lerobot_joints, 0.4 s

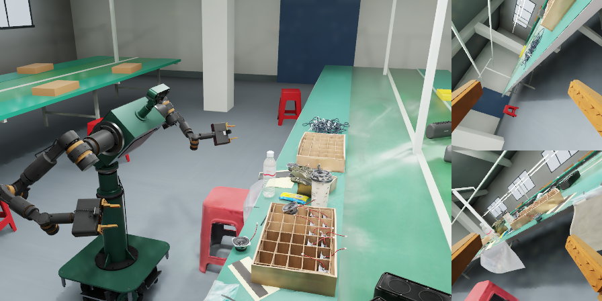R joints 90 -71 113 117 -30 32 -83, 433 -563 144, 95 29 7, 27 -74 -61, 72. L joints -80 -34 94 -140 64 89 -45, 497 711 104, 71 71 -1, 31 -33 -89, 72. Base. Camera 1264 -1696 897, -31 89 -34, 95 33 0
{"right_j1.pos": 89.6, "right_j2.pos": -70.8, "right_j3.pos": 113.3, "right_j4.pos": 116.6, "right_j5.pos": -30.4, "right_j6.pos": 32.5, "right_j7.pos": -83.4, "right_grip.pos": 100, "left_j1.pos": -79.5, "left_j2.pos": -33.7, "left_j3.pos": 94.2, "left_j4.pos": -140.3, "left_j5.pos": 64.4, "left_j6.pos": 89.4, "left_j7.pos": -45.3, "left_grip.pos": 100, "forward.pos": 0.0, "left.pos": 0.0, "turn_left.pos": 0.0}

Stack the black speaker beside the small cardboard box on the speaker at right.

{"right_j1.pos": 89.6, "right_j2.pos": -70.8, "right_j3.pos": 113.3, "right_j4.pos": 116.6, "right_j5.pos": -30.4, "right_j6.pos": 32.5, "right_j7.pos": -83.4, "right_grip.pos": 100, "left_j1.pos": -79.5, "left_j2.pos": -33.7, "left_j3.pos": 94.2, "left_j4.pos": -140.3, "left_j5.pos": 64.5, "left_j6.pos": 89.4, "left_j7.pos": -45.3, "left_grip.pos": 100, "forward.pos": 19.1, "left.pos": -6.2, "turn_left.pos": 0.3}
